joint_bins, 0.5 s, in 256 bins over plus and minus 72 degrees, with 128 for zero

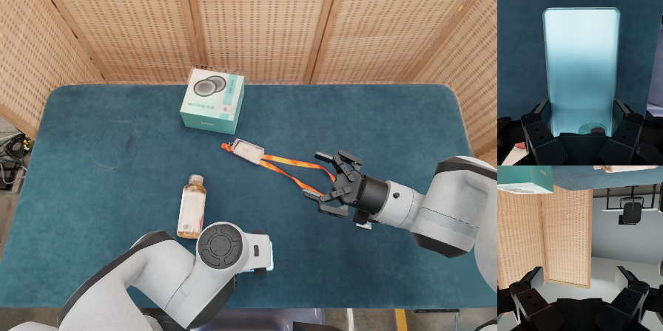R joints 3 3 -22 -154 88 88 -21, 413 -124 258, 28 96 1, -96 28 0, 85. L joints -17 -15 -33 -172 -19 160 6, 231 39 89, 4 0 -100, -99 -14 -4, 72. Camera 162 -9 908, 36 4 -93, 10 -99 0

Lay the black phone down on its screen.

128 128 128 128 128 128 128 255 142 148 132 130 187 142 88 95
